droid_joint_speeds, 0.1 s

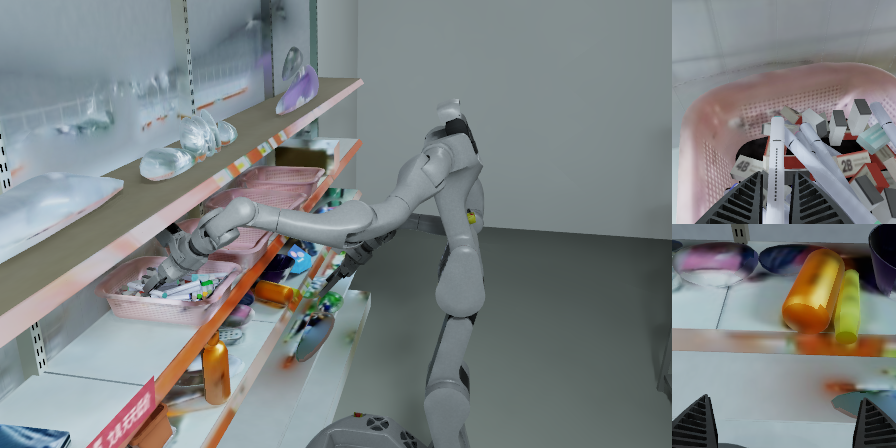R joints -103 0 0 -130 0 -56 0, 284 -226 -230, 65 0 -76, 0 -100 0, 119. L joints 21 60 26 -63 -32 46 -45, 605 497 87, 72 -24 -66, -32 -95 0, 24. Base. Camera -172 1832 803, 18 -92 -34, -98 -20 0

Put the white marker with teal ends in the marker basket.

[0.00, 0.00, 0.00, 0.00, 0.00, 0.00, 0.00, 0.01, 0.00, -0.01, 0.00, 0.01, 0.00, 0.00, 0.05, 1.00, 0.000, 0.000, 0.00]
